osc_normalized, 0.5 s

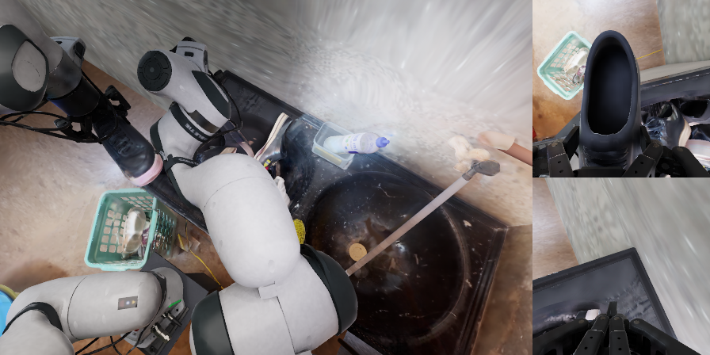R 585 418 950, 54 22 -81, 80 -44 41, 0. L 301 501 1031, 0 -1 -100, 97 -25 0, 77. Camera 229 6 1572, 30 18 -94, 54 -84 1

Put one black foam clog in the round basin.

[-0.199, -0.206, -0.151, 0.083, 0.064, 0.016, -0.20, 0.000, 0.000, 0.000, 0.000, 0.000, 0.000, 0.17]
